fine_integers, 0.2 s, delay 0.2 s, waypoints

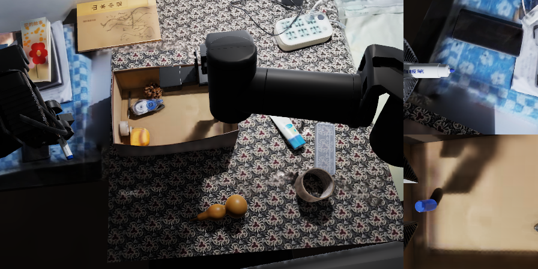R 486 4 92, 5 -4 -100, 100 1 5, 43. L 389 363 187, 15 19 -97, 41 -91 -12, 15. Camera 156 72 842, 31 -2 -95, -7 -100 0
48648,427,9168,21646,21870,158,4252,38915,36295,18737,-29055,-6052,-2785,1522

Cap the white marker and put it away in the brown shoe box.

48584,336,6035,21756,21838,146,4354,38922,36305,18789,-29059,-6044,-2792,0
